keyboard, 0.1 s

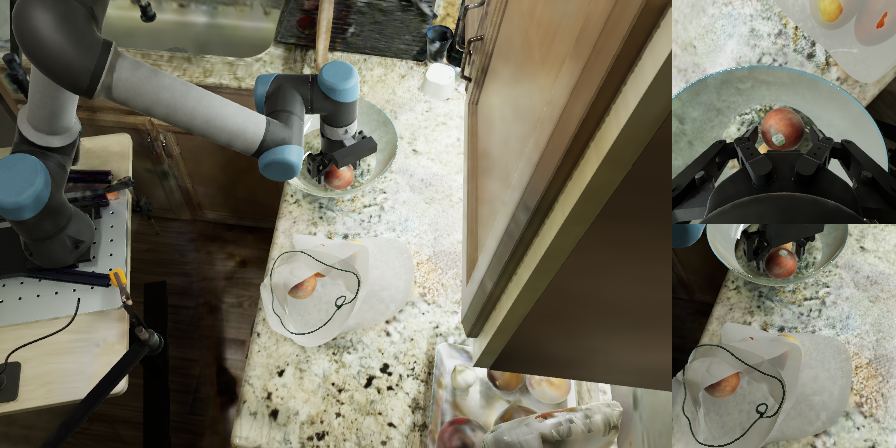R 4 1060 789, -1 100 0, -87 -1 -49, 80. Camera 1121, 0 85 52, 100 0 0

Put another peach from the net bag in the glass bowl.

> a1 r17 s5 q2 x1
